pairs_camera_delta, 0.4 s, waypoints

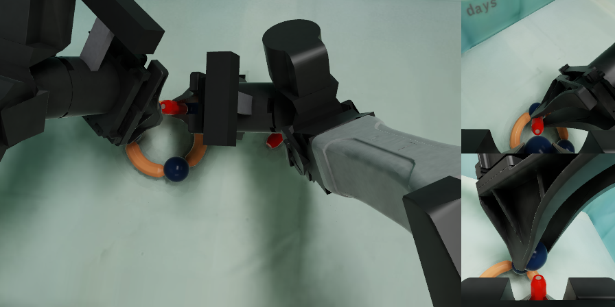R -64 -57 640, -93 -5 36, 4 -100 -2, 15. L -103 -51 590, 56 -15 81, 65 68 -33, 30. Camera 649, 0 -28 -96

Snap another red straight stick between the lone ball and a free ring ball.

R: position x=-1 y=+4 z=-1 rotation rx=-0.4 ry=-0.5 rz=-1.0 grip=-15 | L: position x=+4 y=+0 z=-3 rotation rx=+0.2 ry=+1.0 rz=+0.6 grip=-30
